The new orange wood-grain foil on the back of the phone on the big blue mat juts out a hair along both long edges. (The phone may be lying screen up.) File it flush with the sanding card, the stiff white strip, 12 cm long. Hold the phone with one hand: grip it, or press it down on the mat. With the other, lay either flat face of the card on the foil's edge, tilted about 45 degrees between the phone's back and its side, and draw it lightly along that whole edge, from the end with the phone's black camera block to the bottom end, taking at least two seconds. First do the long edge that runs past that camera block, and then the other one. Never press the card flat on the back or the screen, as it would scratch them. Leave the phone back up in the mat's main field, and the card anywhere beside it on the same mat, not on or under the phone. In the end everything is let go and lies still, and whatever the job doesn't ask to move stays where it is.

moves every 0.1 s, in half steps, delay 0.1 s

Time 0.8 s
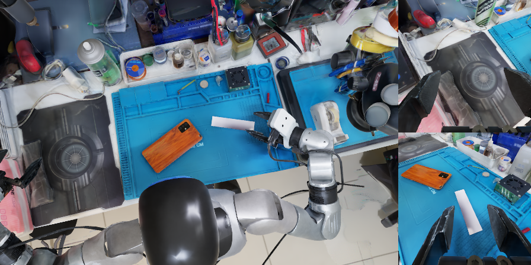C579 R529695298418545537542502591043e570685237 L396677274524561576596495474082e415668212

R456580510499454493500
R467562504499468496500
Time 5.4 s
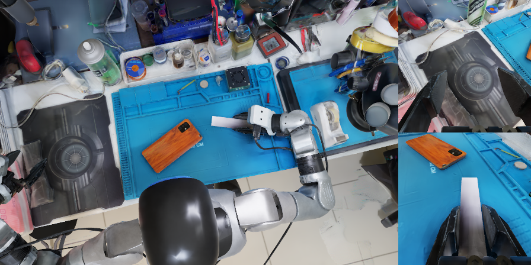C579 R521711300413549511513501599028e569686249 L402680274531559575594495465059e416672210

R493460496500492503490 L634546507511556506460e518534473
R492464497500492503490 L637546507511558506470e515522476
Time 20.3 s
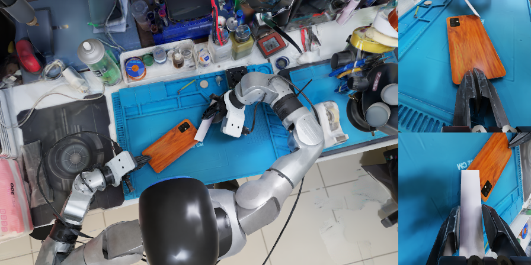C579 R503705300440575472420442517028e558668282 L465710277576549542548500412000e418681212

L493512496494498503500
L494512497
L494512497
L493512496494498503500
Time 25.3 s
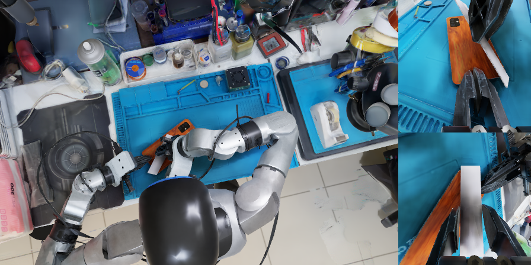C579 R473704277440580495420442518028e545673289 L465710277577549542548500412000e418681212

L494512497494498503500
R504492496499502499490 L494510497494498503500
R510486493497502497490 L493510496494498503500
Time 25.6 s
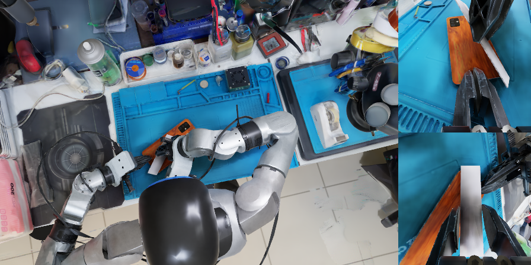C579 R473704276441580495420442518028e545673289 L465710277577549542548500412000e418681212

R523482491487508493490 L493502496494498503500
R534484491476512490490 L494492497494498503500
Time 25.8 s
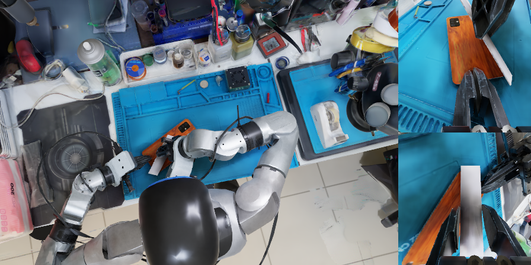C579 R474703276441581495420443519028e546672289 L465710277577549542548500412000e418681212

R548494491462518485490 L489476494494498503514
R558502490450522479490 L486462492499498501505
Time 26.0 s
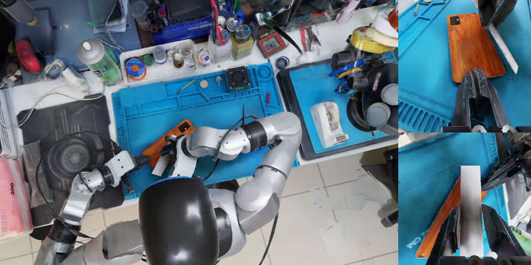C579 R478702276444582491419448526028e548672288 L464710276575551541549498413001e418680211

R561510490445526479490 L480442489503500500524
R559512491442530479490 L475430489506502500522
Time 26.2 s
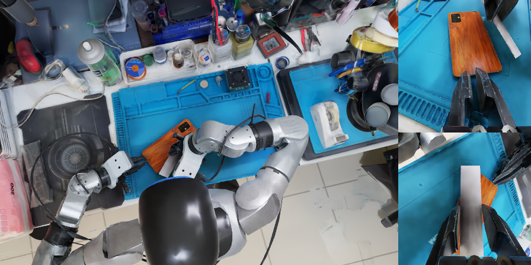C579 R483703275449584483418458539028e552672285 L462708275574553541550497413009e418677210

R554514488442532482490 L466428486506502500540
R548514489445534485490 L462430485507502499529
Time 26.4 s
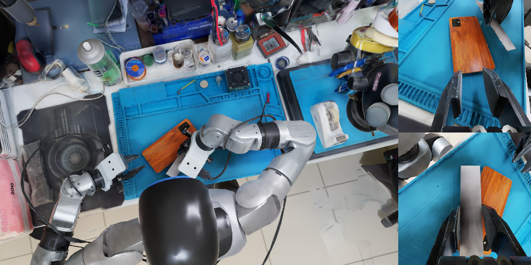C579 R489704274452584473420472553028e556672283 L459703273574553541550496413031e418675208

R537520489450534487490 L467440487507502499522
R530524490458532489490 L473452493506500500509
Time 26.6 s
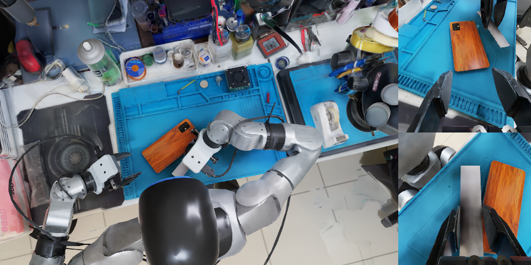C579 R493706273453581465425485565028e559673280 L456698271575553540549497413053e418673206

R517528494470522493490 L484470499
R511528497480516494490 L492484500
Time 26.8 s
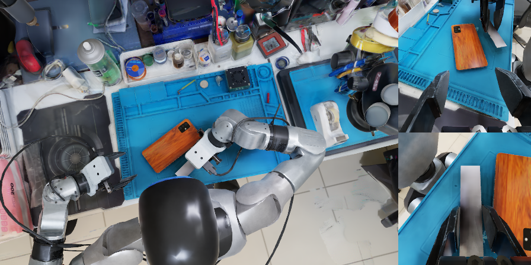C579 R496709272453578460431495572028e561674278 L454695271575553540549498413059e419673205

R504522499490508499490 L496490501
R501518499494504500490 L499492501
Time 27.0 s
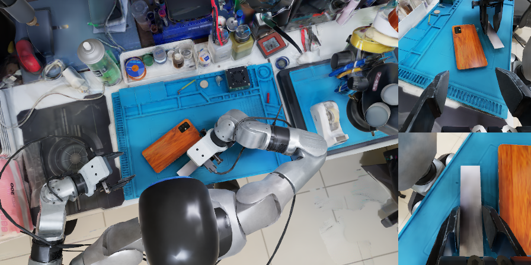C579 R497711272452577458434500575028e562675276 L454694271575553541549498413059e419673205

R499510499497500500517 L499494501
R499506499497500500517 L499494501
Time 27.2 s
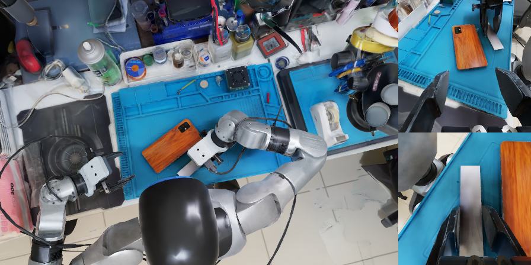C579 R497712272452577457434501575028e562675276 L454694271575553541549498413059e419673205

R497500500497502500515 L499494501
R493496504499506501505 L499496501
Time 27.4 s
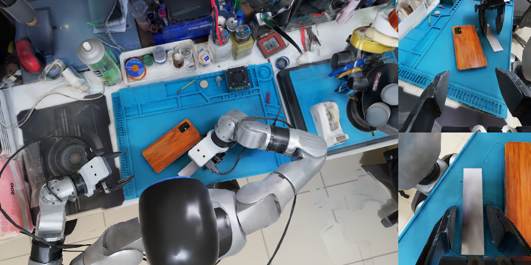C579 R497712271454577455432502573040e562675276 L454694271575552541549498413059e419673205

R501478510499506501500
R510460516 Le500488497
